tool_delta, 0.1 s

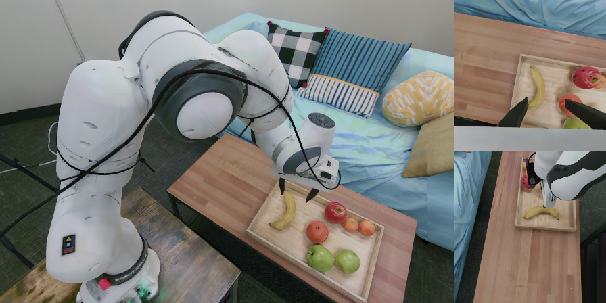R 233 733 482, 0 100 0, 92 0 -40, 78. Camera 875, -1 73 69, 100 1 0

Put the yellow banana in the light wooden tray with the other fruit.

R501502502500500500501
